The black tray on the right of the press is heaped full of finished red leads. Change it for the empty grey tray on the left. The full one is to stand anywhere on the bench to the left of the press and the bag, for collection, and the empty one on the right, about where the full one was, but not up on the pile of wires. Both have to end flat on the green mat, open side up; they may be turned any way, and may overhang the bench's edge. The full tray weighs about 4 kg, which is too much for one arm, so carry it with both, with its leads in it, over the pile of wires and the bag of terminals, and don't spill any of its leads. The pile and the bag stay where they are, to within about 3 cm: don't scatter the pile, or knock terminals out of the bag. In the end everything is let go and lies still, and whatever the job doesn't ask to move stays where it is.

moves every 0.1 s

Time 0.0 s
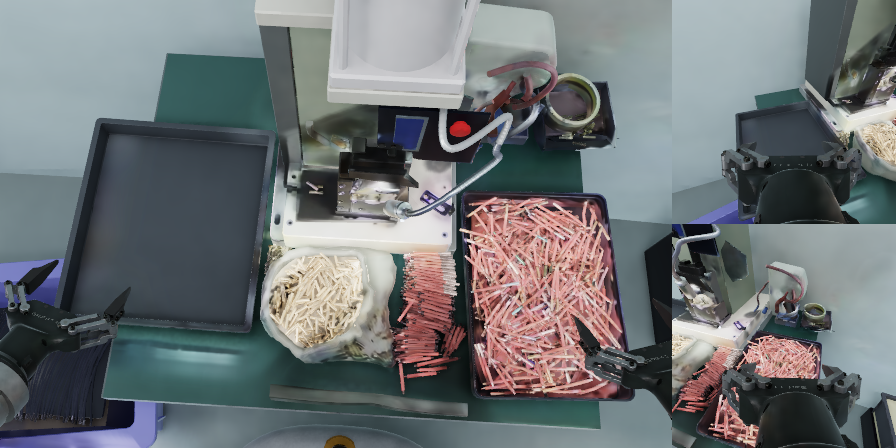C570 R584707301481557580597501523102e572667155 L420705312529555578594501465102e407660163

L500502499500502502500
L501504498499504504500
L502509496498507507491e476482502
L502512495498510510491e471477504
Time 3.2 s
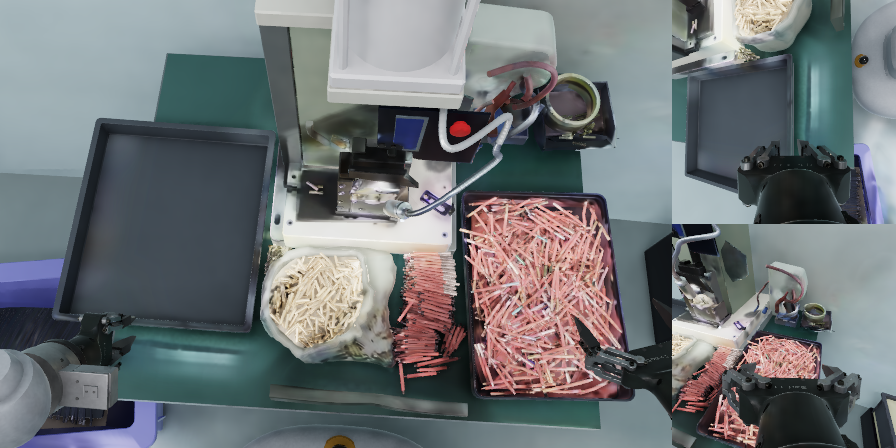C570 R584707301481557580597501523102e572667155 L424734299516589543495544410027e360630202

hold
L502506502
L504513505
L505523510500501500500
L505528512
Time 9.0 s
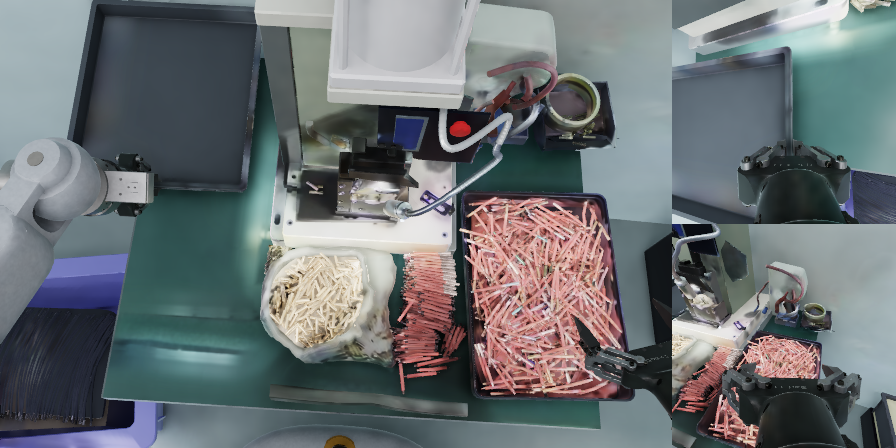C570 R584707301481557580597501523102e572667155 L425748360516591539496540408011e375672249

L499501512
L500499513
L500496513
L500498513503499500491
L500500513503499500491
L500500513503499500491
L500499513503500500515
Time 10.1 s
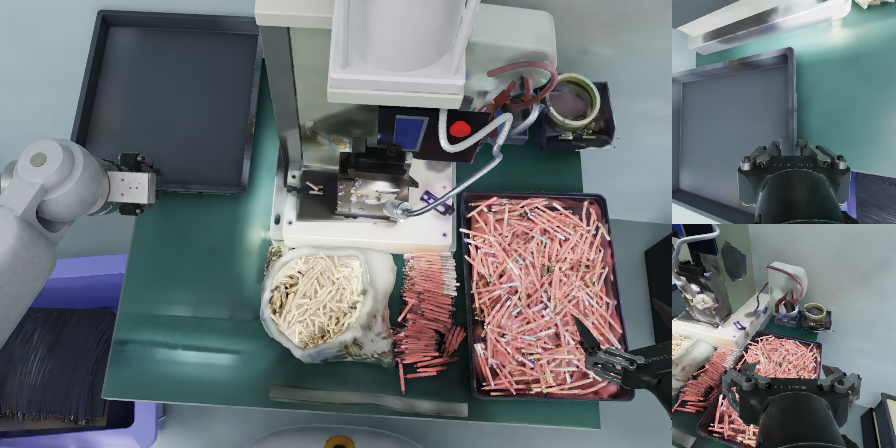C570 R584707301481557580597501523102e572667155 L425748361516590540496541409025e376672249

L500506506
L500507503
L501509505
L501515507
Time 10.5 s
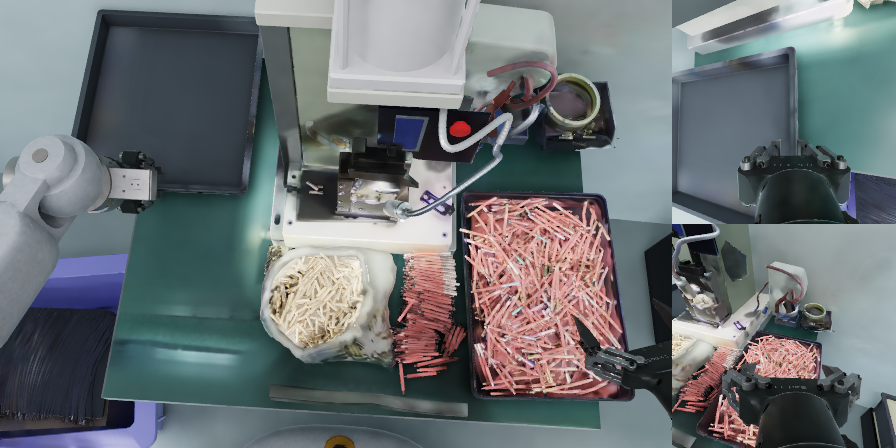C570 R584707301481557580597501523102e572667155 L426748361516591539495541409026e377673250

L500511505
L502523510
L501515507e506506504
L502522510e509509505
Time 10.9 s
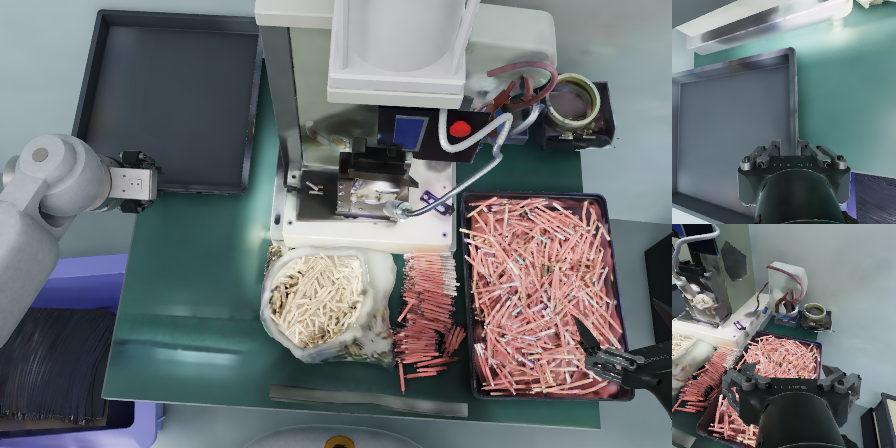C570 R584707301481557580597501523102e572667155 L426749361516591539495540409026e377673250

L498518508e506506503
L500514507
L501524510e509509505
L500518508e505505503
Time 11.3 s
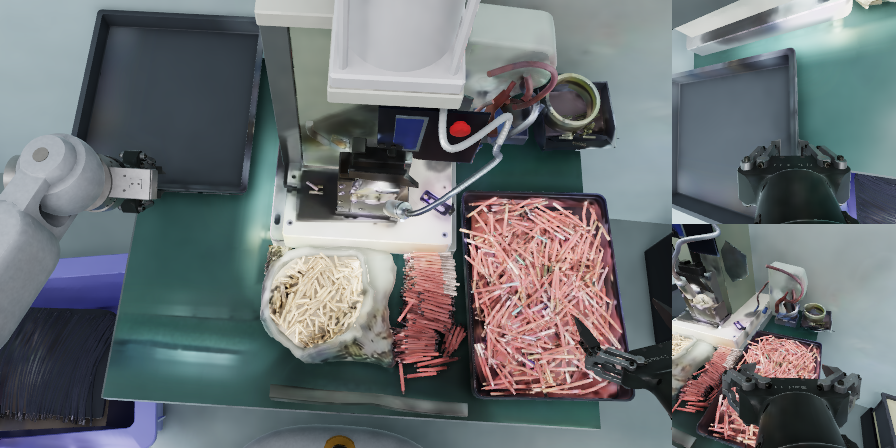C570 R584707301481557580597501523102e572667155 L426747361516591539494540409026e377674250

L500514507e505505502
L501527512e509509506
L499514507
L499524510e507507504
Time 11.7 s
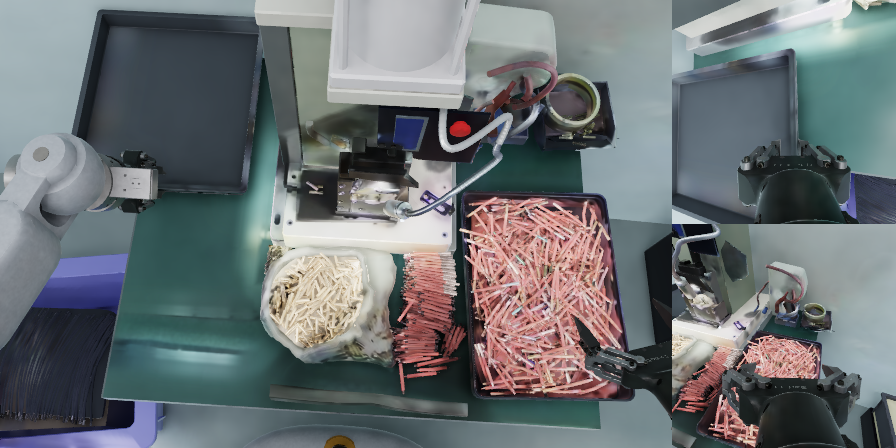C570 R584707301481557580597501523102e572667155 L426749361517591539494540408026e377674250

L499514507
L499524511e507506505
L498518508e503503503
L498526511502497500500e506506505
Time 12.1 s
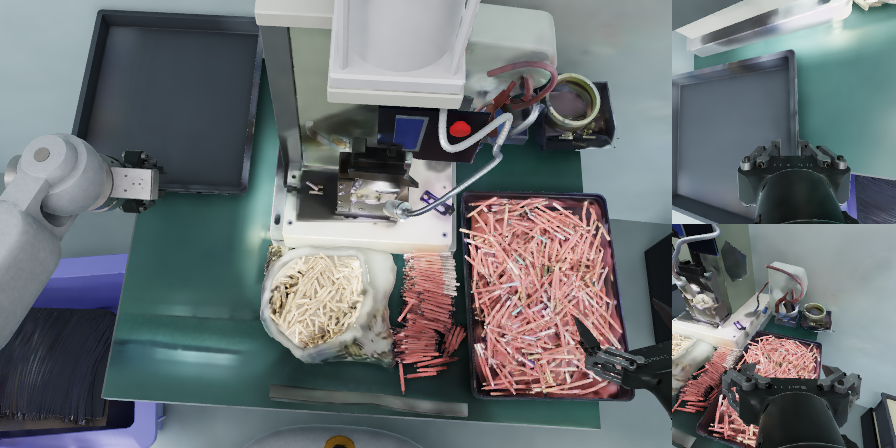C570 R584707301481557580597501523102e572667155 L427747361517591539494540409026e377674250

L498515507e504503502
L497527512502497500500e507506504
L497514507e504504503
L496527512502497500500e507507505
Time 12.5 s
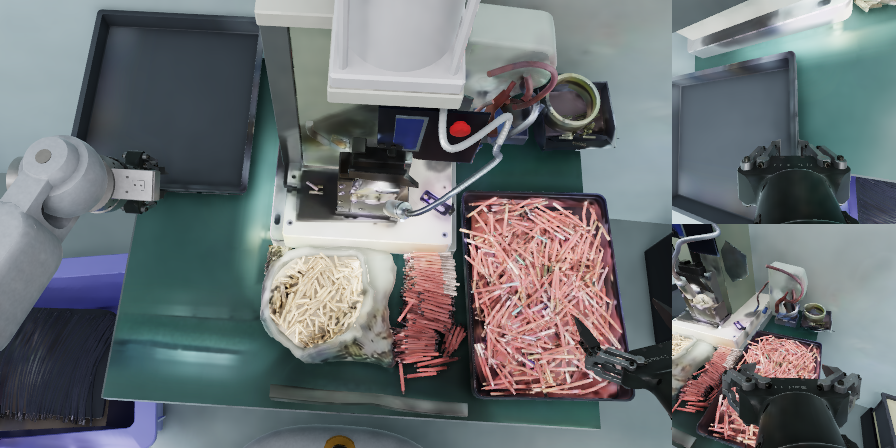C570 R584707301481557580597501523102e572667155 L427748361517590539494541409026e377674250

L496514507
L495525511e507507505
L494517509e504503505
L492526512501497501500e506505506
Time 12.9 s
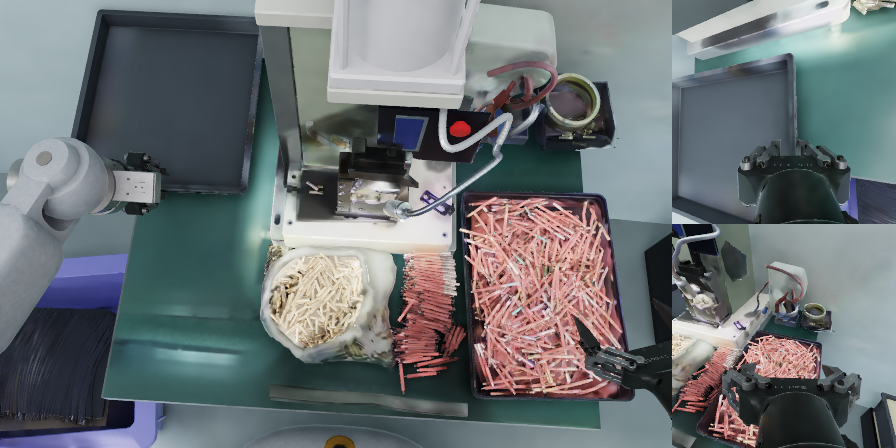C570 R584707301481557580597501523102e572667155 L428748361517590539494541409026e377674250

L493517510e505504505
L491526513500497501500e506505507
L490524515501497501500e507505508
L491517507
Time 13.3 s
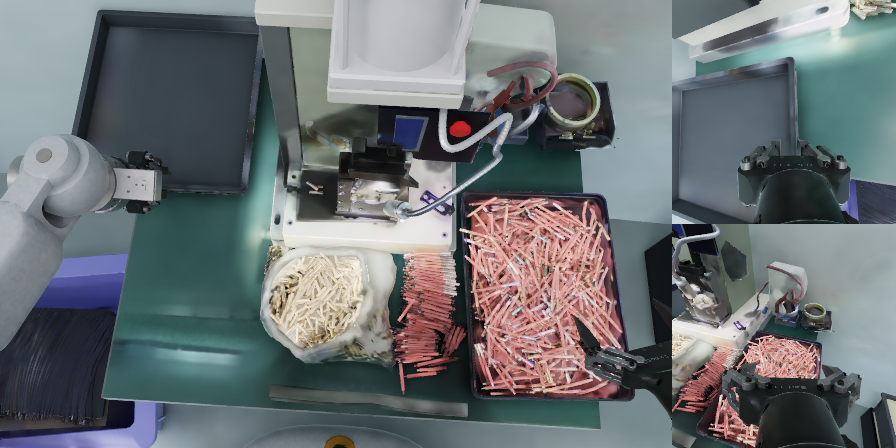C570 R584707301481557580597501523102e572667155 L429748361518590539494540409026e377674250

L489519510501497501500e504504503
L488518511501497502500e504503504
L486521513501496502500e505504505
L487516508500497501500
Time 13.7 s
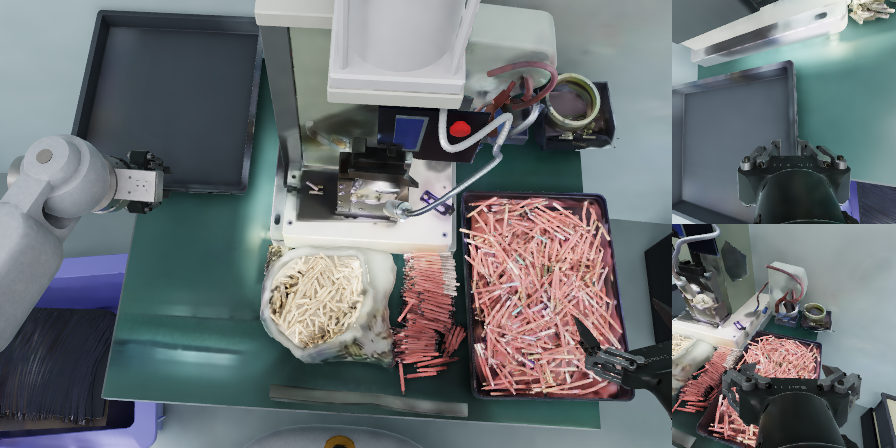C570 R584707301481557580597501523102e572667155 L430748361519590539494541409026e377674250

L484525511501496502500e505505504
L487514507500497502500
L482525511501495502500e504504504
L486514507501497502500
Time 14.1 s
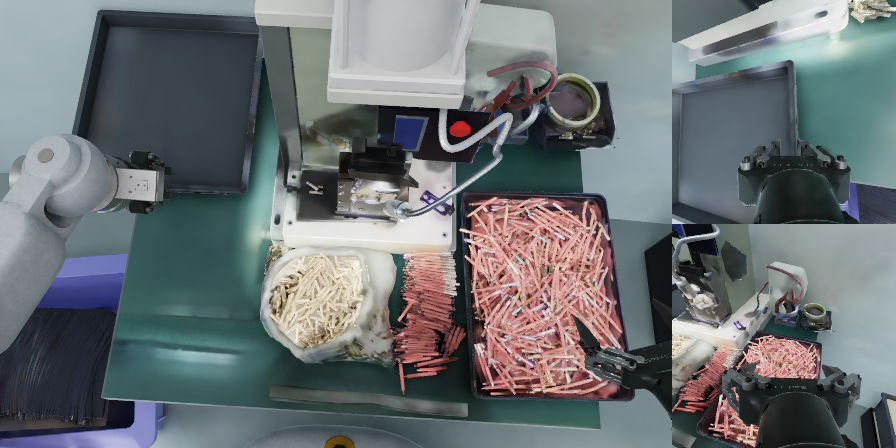C570 R584707301481557580597501523102e572667155 L430748361519590539493541409026e378675250

L483519510501496502500
L484516509501496502500e500500503
L482518512502496503500e501500504
L483516507500496503500
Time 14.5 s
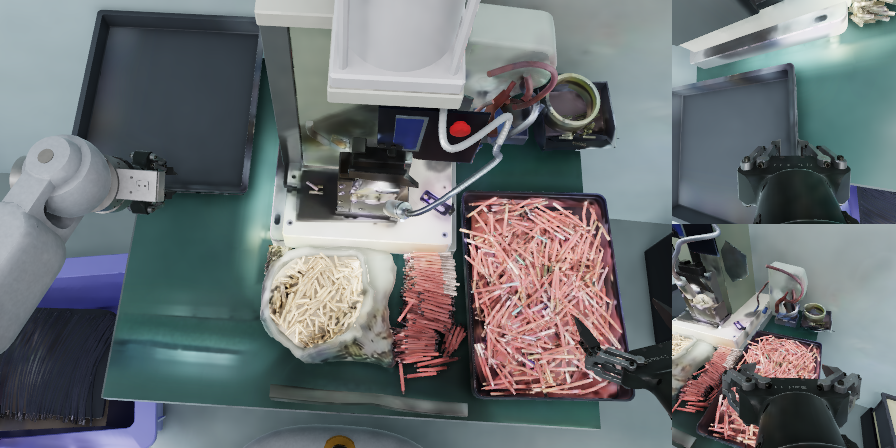C570 R584707301481557580597501523102e572667155 L431748361520590539494541409026e378674250

L479520511501495504500e503502503
L480518509501496503500e501501502
L479518509501496503500e502502502
L484515507500496503500
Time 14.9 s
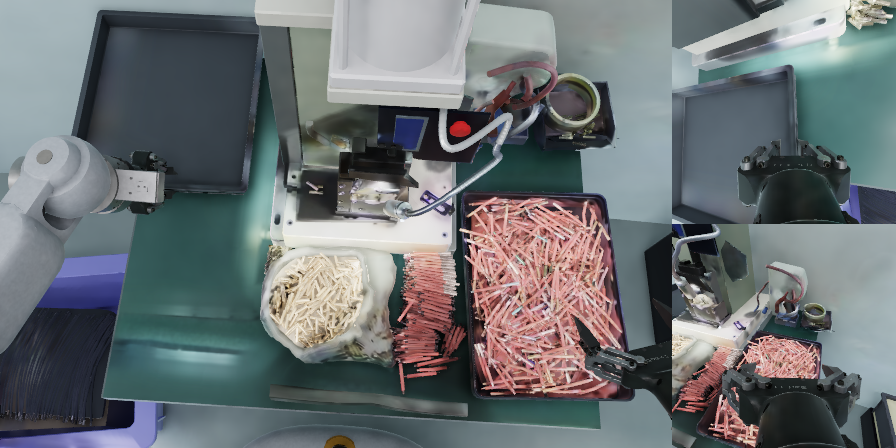C570 R584707301481557580597501523102e572667155 L431748361520590539493541409026e377674250

L478525512500495504500e505504505
L479518509500496503500e502501503
L475527512500495504500e504503505
L482515507500496503500
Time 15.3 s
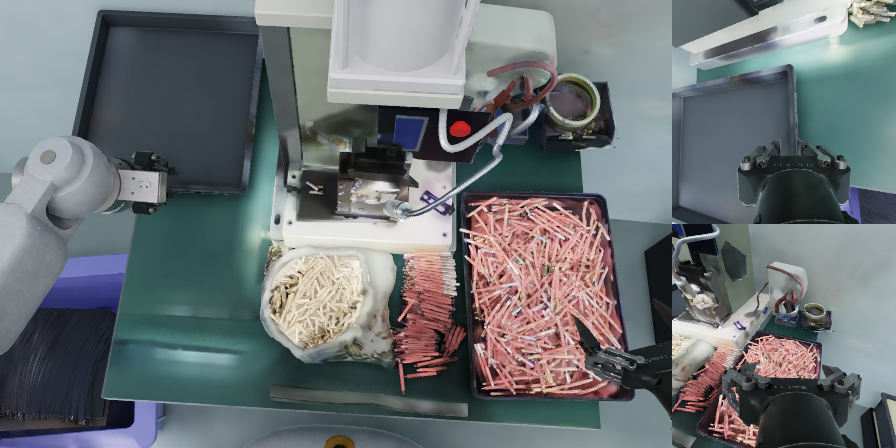C570 R584707301481557580597501523102e572667155 L431748361520590539493541409026e378674250

L477520511501495504500
L481515508501496503500e500500502
L470526514501494505500e503502504
L479515507500496503500
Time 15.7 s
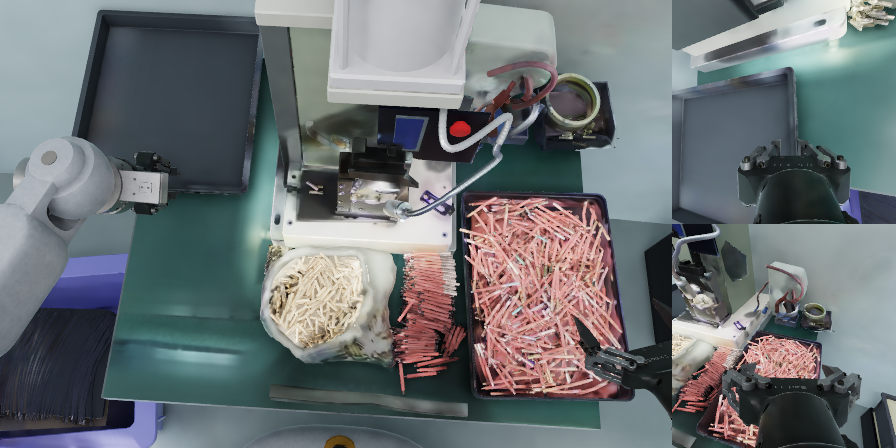C570 R584707301481557580597501523102e572667155 L432748361521590539493541409026e378674250

L473521511500495504500e502502504
L476517510500495504500e501501503
L479516508500496503500
L475521512500494504500e503502504
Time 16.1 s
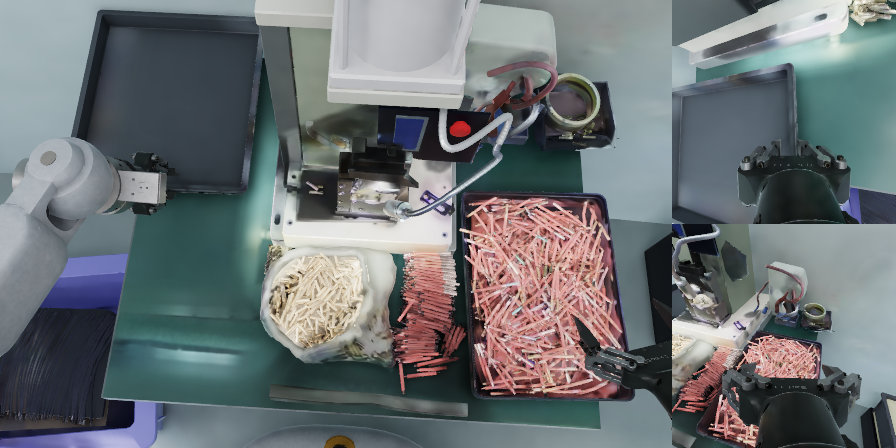C570 R584707301481557580597501523102e572667155 L431749361520590539494541409026e378675250

L477518510500495504500e502501504
L480515507500496503500
L476520511501495504500e503502503
L478517510501496504500e502502503
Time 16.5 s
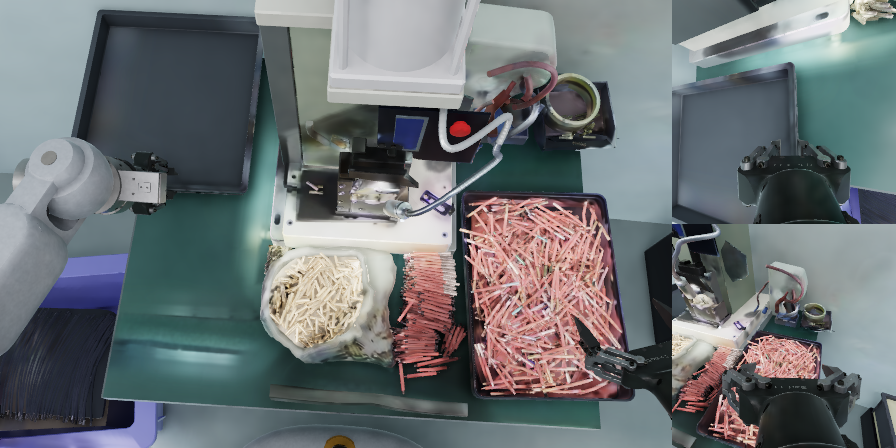C570 R584707301481557580597501523102e572667155 L432748361520590539494541409026e378674250

L481515507500496503500
L476520511501495504500e503503503
L478517510501496504500e503502503
L482516507499497503500
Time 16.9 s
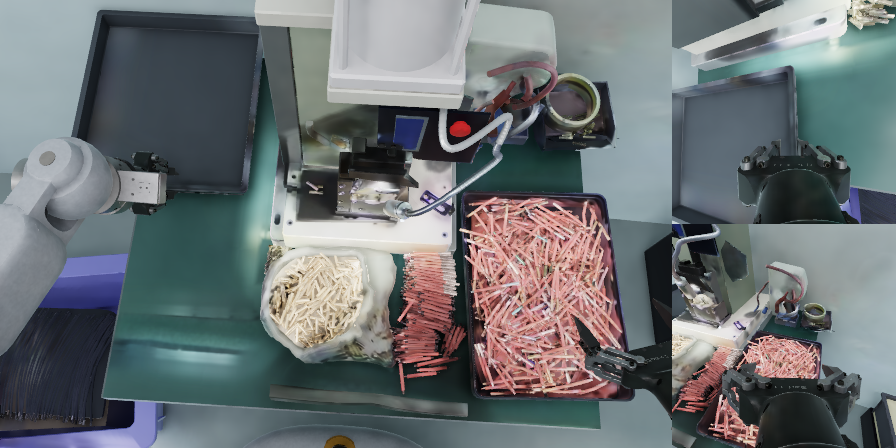C570 R584707301481557580597501523102e572667155 L431748361520590539494541409026e377674250

L476522512500495504500e504503505
L479517509501496503500e503502503
L474522513500495504500e504503505
L481514508500496503500
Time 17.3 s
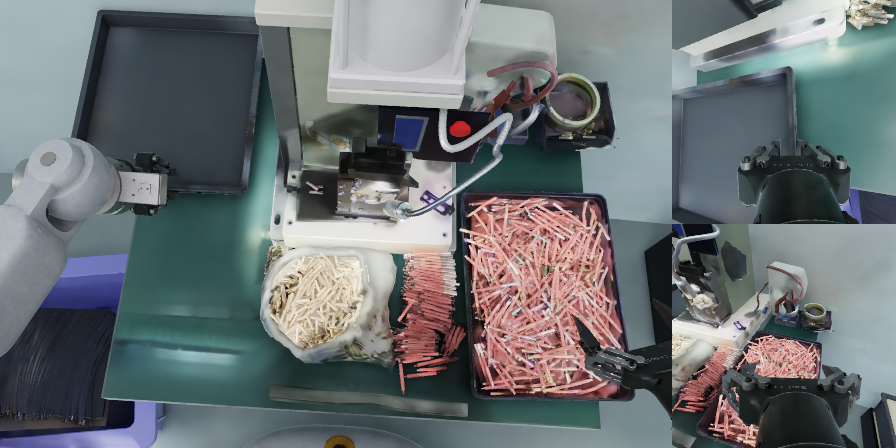C570 R584707301481557580597501523102e572667155 L432748361521590539493541409026e377674250

L474520512500494504500e503502505
L477517510500495504500e502501504
L470525513500494505500e504502505
L479514507500496503500
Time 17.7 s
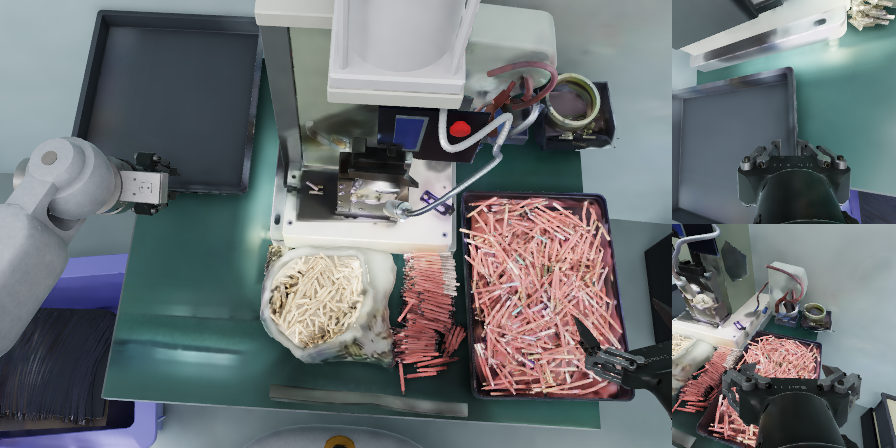C570 R584707301481557580597501523102e572667155 L433748361521590539493541409026e378674250

L473520512501495504500e502502503
L475517510500495504500e502501503
L469521513500494505500e502501504
L473518512500495504500e502501504
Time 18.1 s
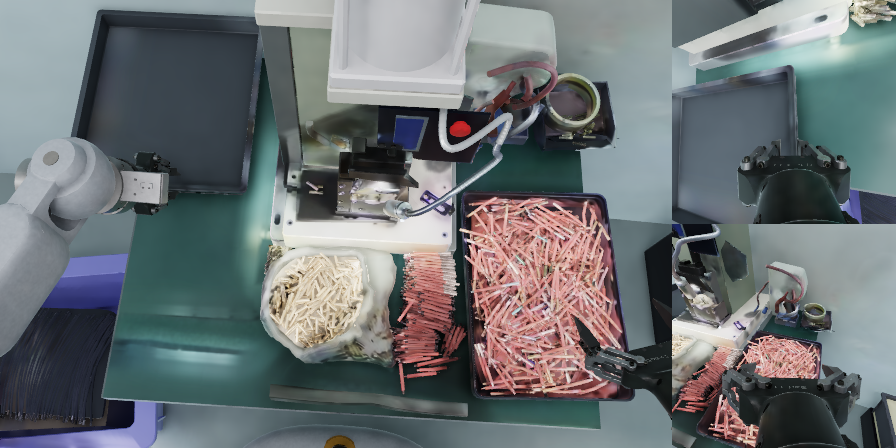C570 R584707301481557580597501523102e572667155 L433748361521589539493542409026e378675250

L478515507500496503500
L467526513499493505500e503502505
L477515508500495504500
L466526512499493505500e503501506
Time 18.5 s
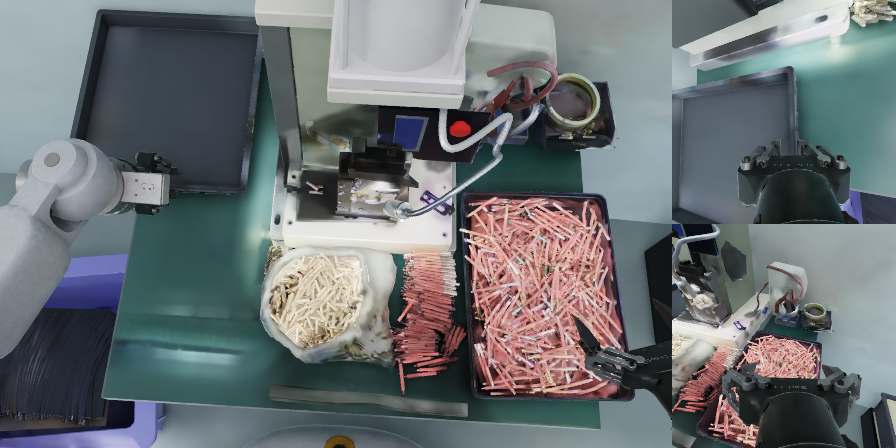C570 R584707301481557580597501523102e572667155 L433748361521589540493542410026e378675250

L477515507499496503500
L468523511499494505500e501500505
L470519509499494504500e499498503
L477515507500495503500
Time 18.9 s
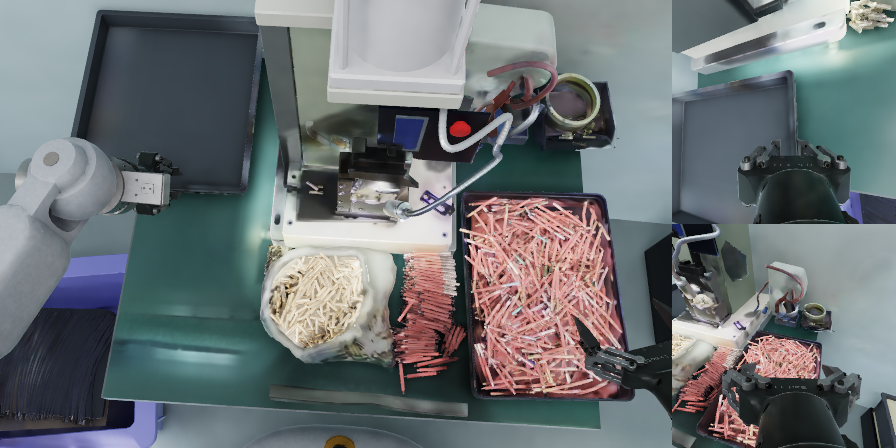C570 R584707301481557580597501523102e572667155 L434747361521589539493542409026e378675250

L469521511500494504500
L472518510500495504500e500499504
L464526513499493505500e501500505
L470518511500494505500e501500504
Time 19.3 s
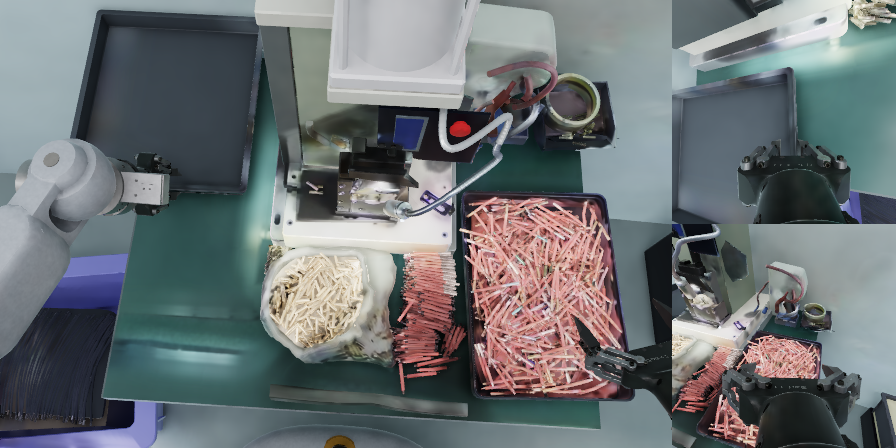C570 R584707301481557580597501523102e572667155 L435747360522589540493542410026e378675250

L470520511499495505500e502500505
L459529520499492506500e504502509
L472518508499495503500
L467523511499494505500e502501504
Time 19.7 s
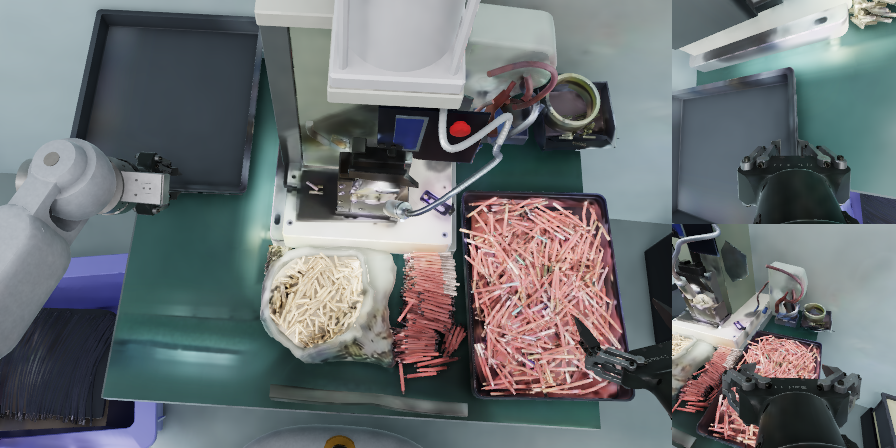C570 R584707301481557580597501523102e572667155 L434748361522589540493542410026e378675250

L469519509499494505500e500499503
L464523513499493505500e501500505
L468518513500494504500e501500504
L472516507499495504500
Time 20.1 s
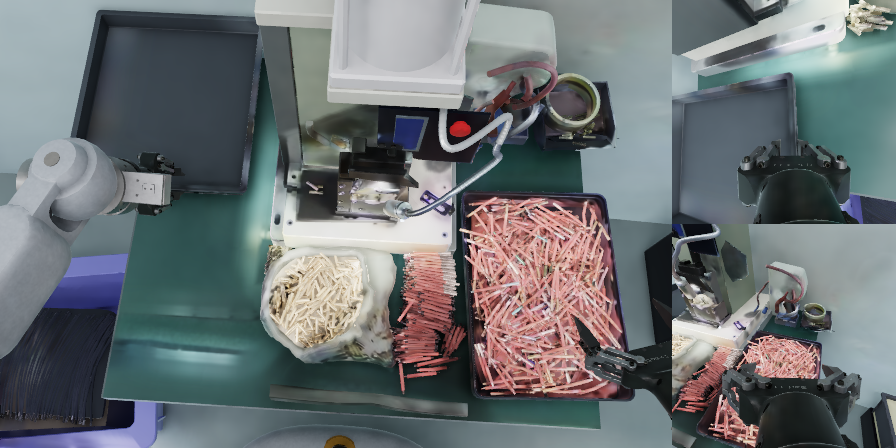C570 R584707301481557580597501523102e572667155 L434748361522589539493542409026e378675250

L465521512500493505500
L475514508500495504500
L465523511500493506500
L474515507500495504500
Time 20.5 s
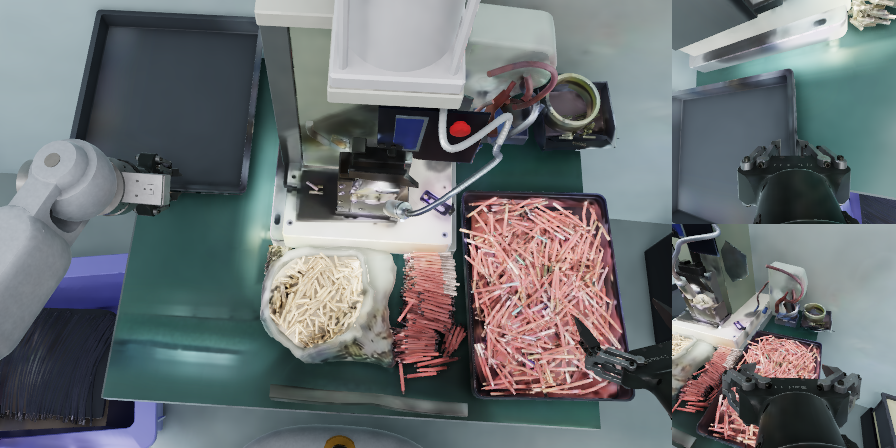C570 R584707301481557580597501523102e572667155 L433749361521589540493542409026e378675250

L469519511500494505500e501499504
L466511506499494505500e497497500
L465504501498495504500e494494498
L500500500500500500500
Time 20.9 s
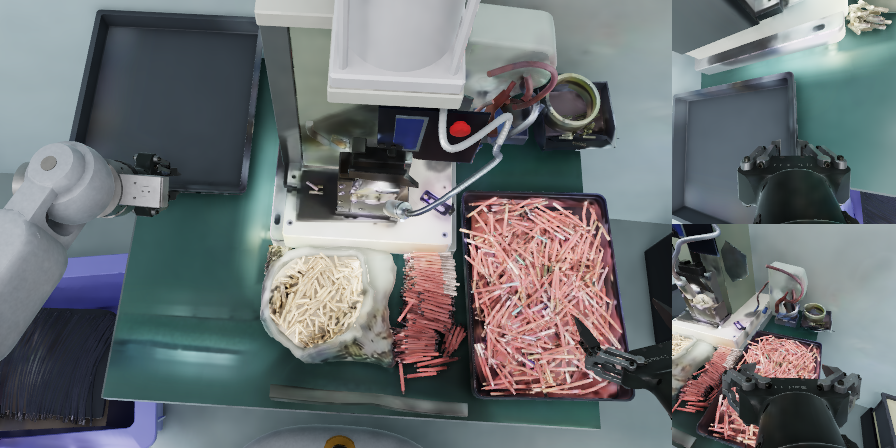C570 R584707301481557580597501523102e572667155 L431746360520589541494543410026e377674249

L500500500500500500500
L509498499
L492503502
L496501500
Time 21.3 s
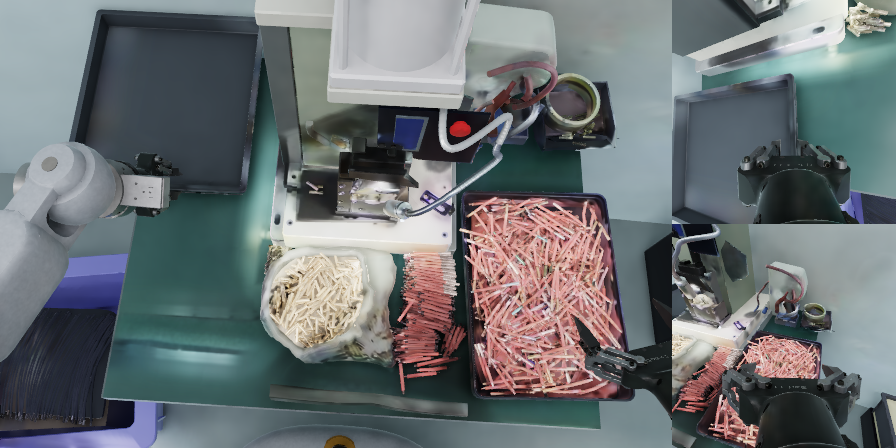C570 R584707301481557580597501523102e573667155 L434746360521589541493543410026e377674248

L497501500
L497501500
R501501501500498498500 L496496498
R501501502501495497500 L495491495
R502502504501490495493 L495481490
R505504505501487492493e539486507 L495474485
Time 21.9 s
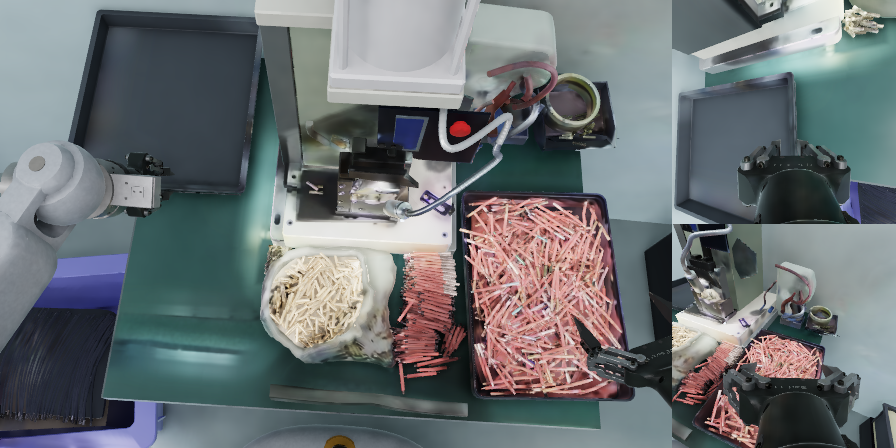C570 R583707302476557578594495533099e579666156 L431740358520589541494543410026e374671247

R507505507502485490488e543484510 L498472479500507502500
R506507506502484490492 L502475473499512503500
R505505503501491494495 L504487480499508502500
R506504504501491494492 L505493483499509502495
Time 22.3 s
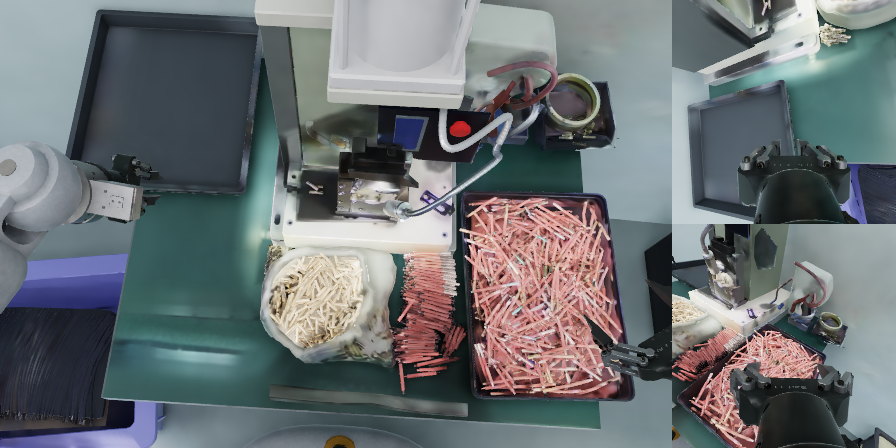C570 R585709304468559575586483549089e593661160 L430731351522589540482544412025e368663244

R504503506502486491493 L506497477498513503495
R507505508502484489489 L505495475499515505494
R507505508502484490493 L506495475499516505500
R507505508502484490490 L507495475499516504500
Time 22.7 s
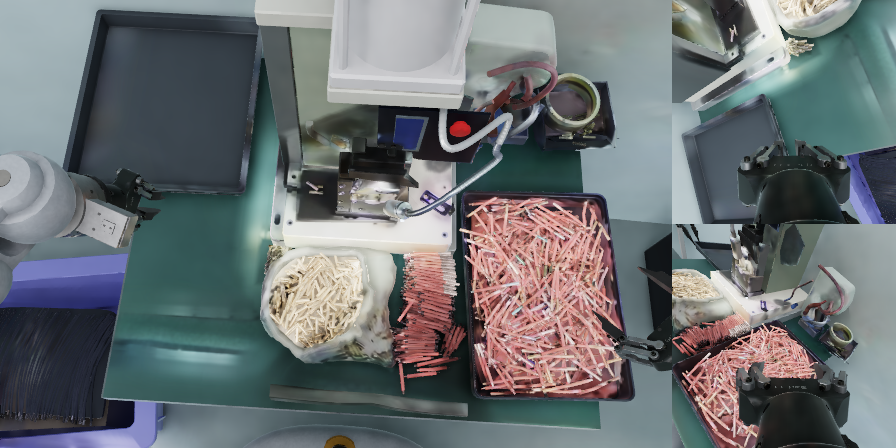C570 R587710307461561568569470566077e604658167 L432728343524591535461542418019e364656242

R507506508502484490493 L507495475499515504500
R506505508502483490490 L511495475499515504500
R506506508502484489493 L513495476498515503500
R507506508502484489490 L516496476498516503495
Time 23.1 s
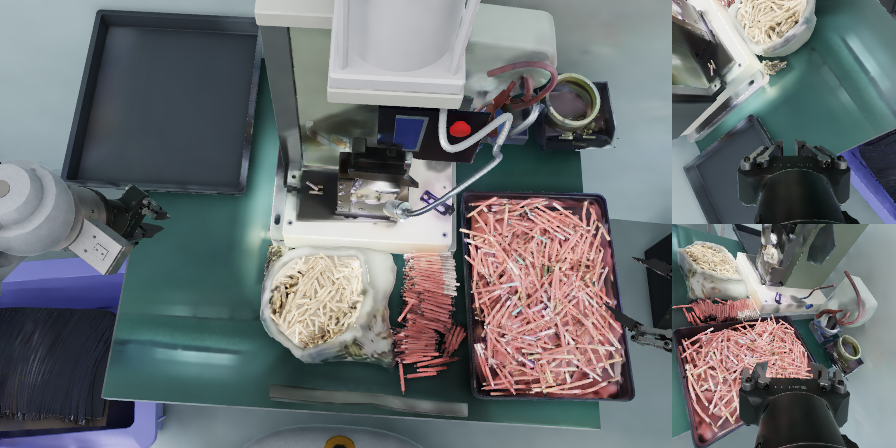C570 R589712310455566560545459579066e615654176 L435726334526592529442539428018e361650241

R505505507502483490493 L518496477498516503495
R507505508502484490491 L523496477499516503495
R506506507502484490494 L525497478499515503500
R506506507502484490491 L530498478498516502500
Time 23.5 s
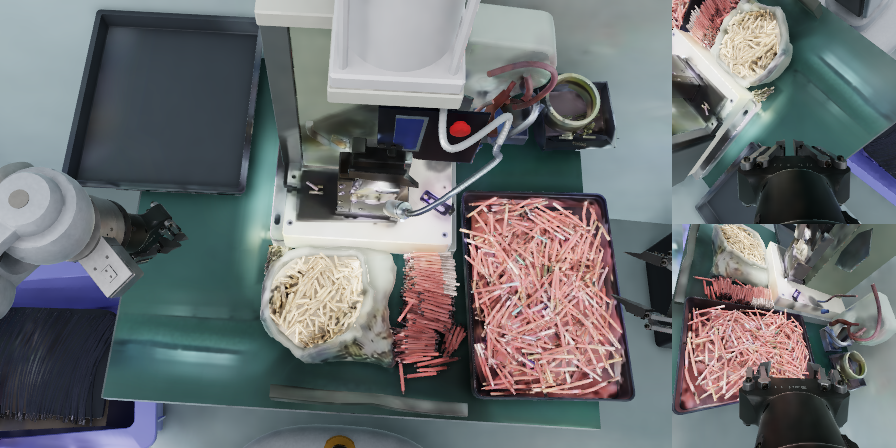C570 R591714312452570552522452585058e623650185 L442724327527593523428536441013e361650243

R506506508502484490494 L533498479498516502500
R506506508502484490491 L534498481499516501500
R506506507502484490494 L536498480499516501500e509511520
R505503505501490493500 L522499487499509501500e503499516
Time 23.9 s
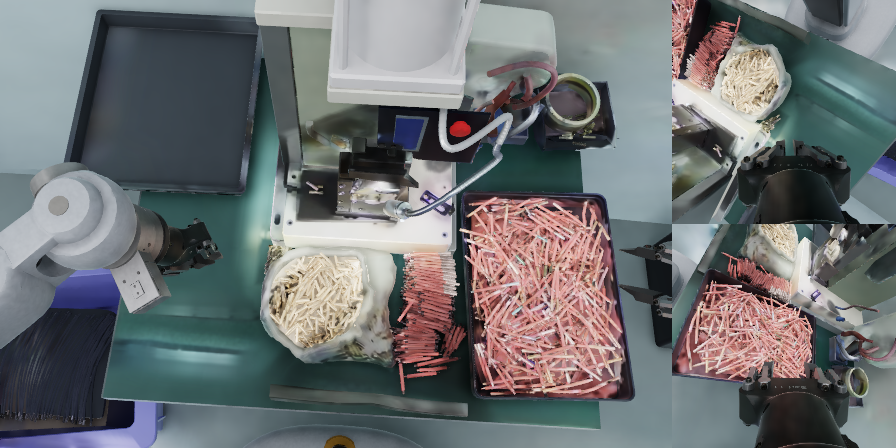C570 R593716315451577542493449586048e631642196 L456722320529594516415533459013e366657249

R505503505501490493494 L522499487498510501500
R504505506502486492495 L528499483498513501500
R504503505501491494500 L523499486498510500500
R505504504501491494495 L522499487499510501500e505498521
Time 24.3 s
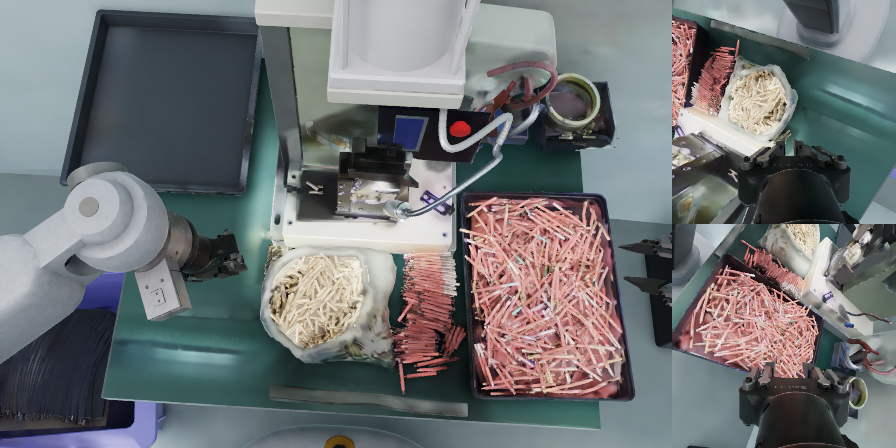C570 R594718317453580536475449582042e635635204 L465721315530595511409532472013e370661256

R504505505502487492495 L528500485499512502500e509500528
R505503505501490493500 L524500485498510501500
R504503504501491494495 L526501487498509501500
R505505504501489493500 L530501488499509502500e519508530
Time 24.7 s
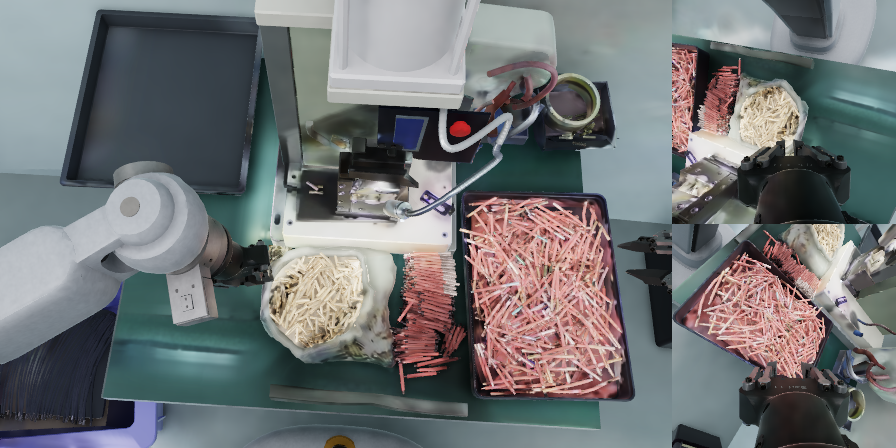C570 R596719319455584531458450575037e638625213 L475721311529595506406530484013e375662265

R505504504501490493500 L530502487498509502500e516501530
R505504504501489493495 L527503490499507503500
R504505504501487492495 L532504491499506503500
R506506502500489492500 L530504490498506502500e522502529
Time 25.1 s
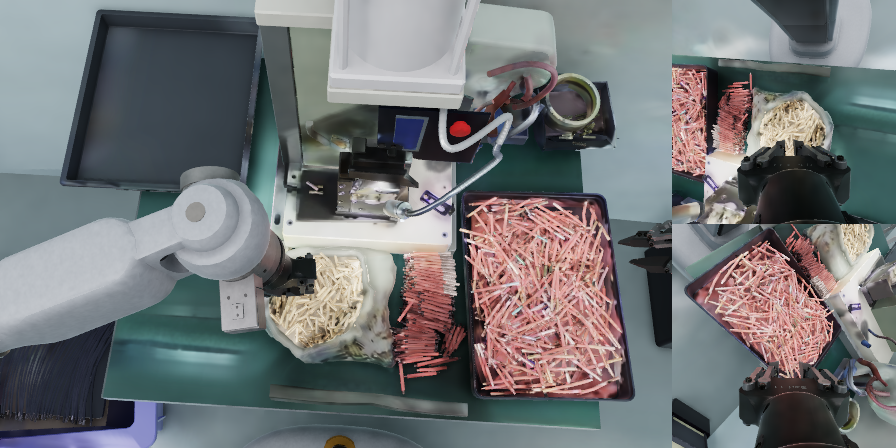C570 R597720322460588526441454566031e639612224 L488721307527596503404527494013e385665278

R505506502500490493495 L527504494499504502500e521493532
R505506504501488493500 L531506495499503503500
R504504505502489494500 L529505494499503503500
R504504504501490493500 L527506495499502503500e527492530
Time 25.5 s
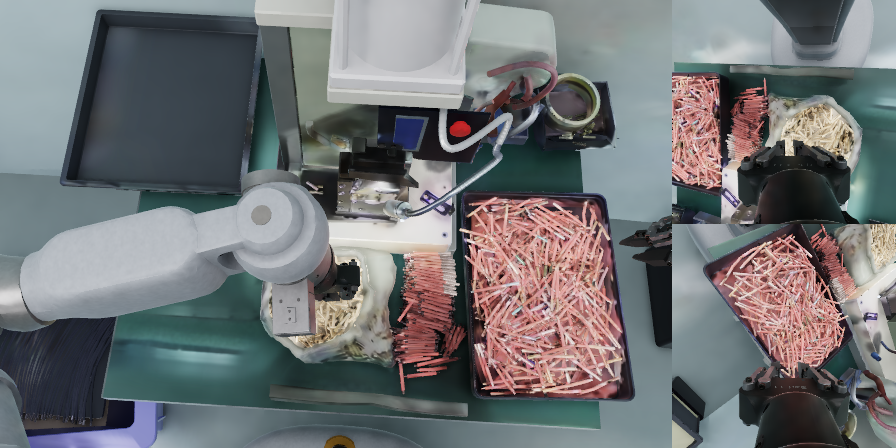C570 R599723323465591521427459555027e638605233 L501722306524597501403524497013e396664290

R504505504501488492500 L530507497499501503500e531490531
R502503505502489494500 L528507496499502503500
R503504504501490494493e493483521 L527507497499501503500
R504505505501488492493e490480525 L529508497499500504500e536492524
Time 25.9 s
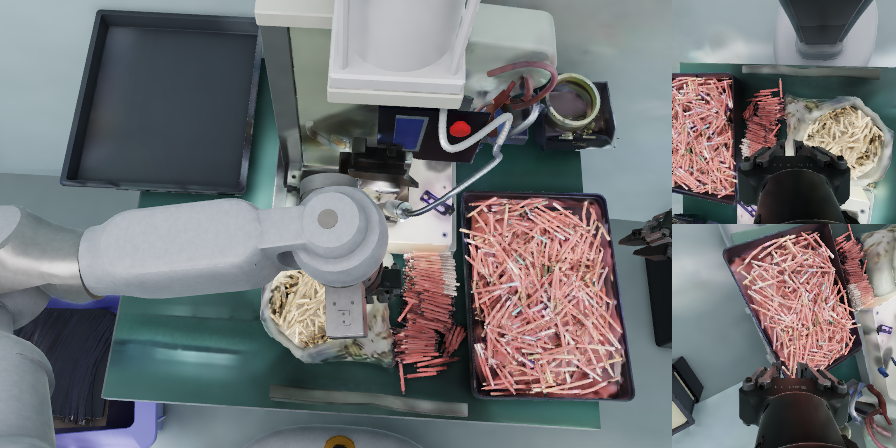C570 R600724325471594518415466541024e636601240 L513724305521598501402521498013e409662299

R505503505501489492495 L527507497499501503500e532486524
R504504504501490494500 L526507498499501504500
R504505505502488493500 L530508498499500504500
R503504505502489494500e488483522 L528507496499501503500e535487517
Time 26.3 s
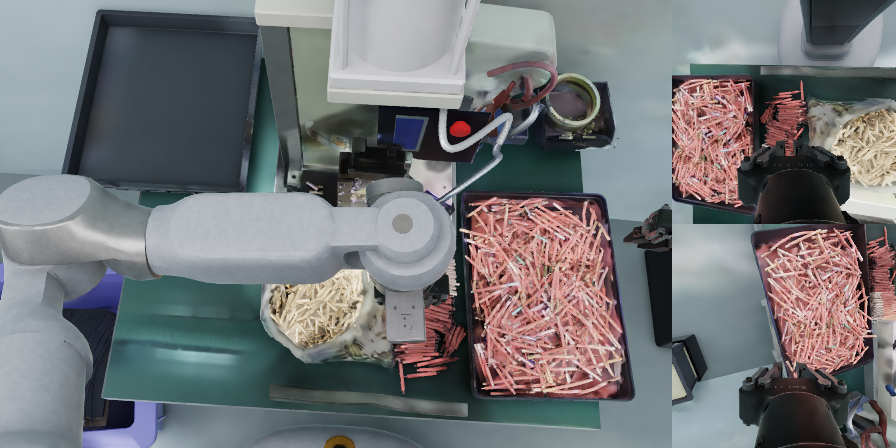C570 R602726327478596516407474526021e633596247 L526726303518598500402518500013e424659307

R502503504501490494494e486479524 L524507498499500503500e531480517
R506504503501490492494 L523506501500500504500
R503503504501491494500 L523506498499501503500
R501503501500493497500e489488516 L515506498e522484510
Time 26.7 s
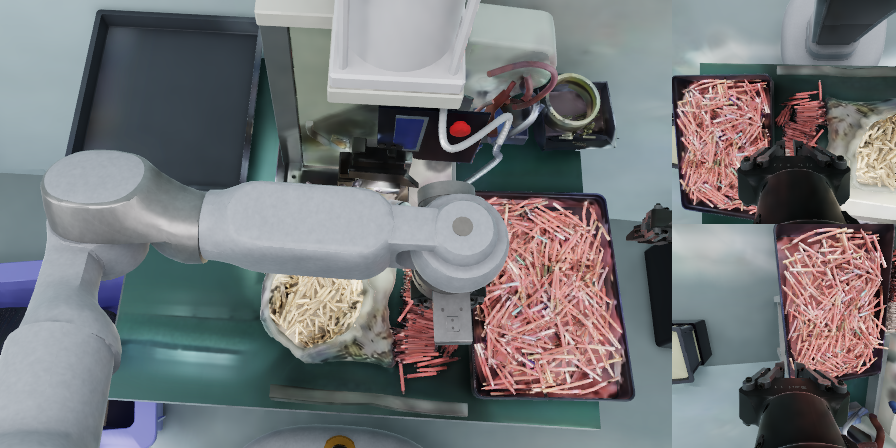C570 R604727329484598515403482514016e630591253 L536727303515599500401515500013e435654311

R500502502500495497500e487486517 L511506499499500503500e518477511
R505502502501495496500 L509504501
R503502502501495497500 L509504498
R501502500500497498500e489490512 L506504498e512482506
